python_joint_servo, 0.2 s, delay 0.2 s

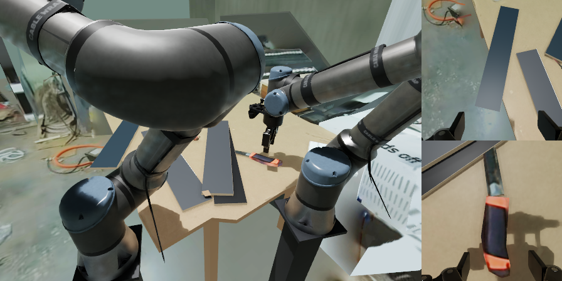R joints -61 -67 -145 -58 90 -18, 296 -292 75, 0 0 -100, 73 -68 0, 72. L joints -43 -53 -111 -86 70 41, 371 369 403, 46 -1 -89, 3 -100 3, 88. Camera -401 111 584, 83 -18 -53, -22 -98 0
right.servo_j([-1.058, -1.169, -2.537, -1.012, 1.570, -0.321])
right.gripper.move(0.072)
left.servo_j([-0.756, -0.930, -1.944, -1.502, 1.224, 0.709])
left.gripper.move(0.088)

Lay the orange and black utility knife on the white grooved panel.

right.servo_j([-1.048, -1.293, -2.575, -0.849, 1.570, -0.321])
